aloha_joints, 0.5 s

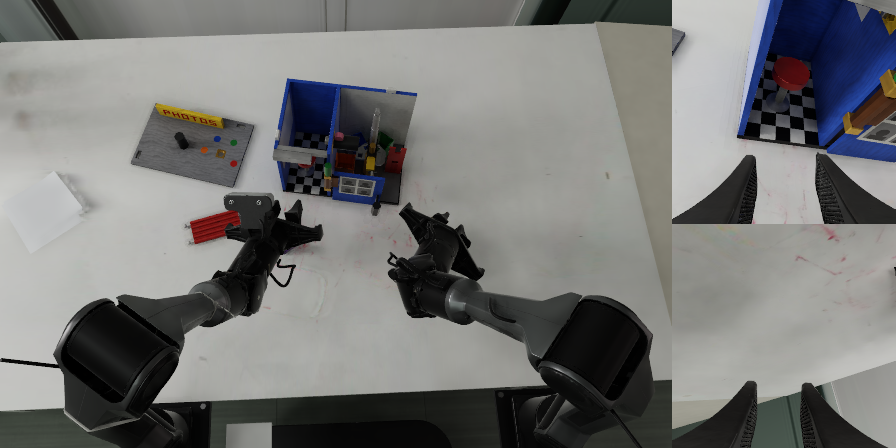R joints 50 103 -46 -67 54 -32, 318 -172 84, 64 -39 -66, 66 72 22, 25. L joints -38 100 -32 -24 -33 -11, 356 106 87, 79 -28 -54, -15 -95 27, 34. Camera 4 38 957, 35 -2 -94, -3 -100 1
[-0.668, 1.750, -0.552, -0.422, -0.582, -0.194, 0.34, 0.879, 1.795, -0.805, -1.168, 0.936, -0.564, 0.25]

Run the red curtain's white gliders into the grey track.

[-0.513, 1.708, -0.627, -0.384, -0.270, -0.489, 0.44, 0.755, 1.598, -0.760, -0.960, 0.842, -0.470, 0.25]
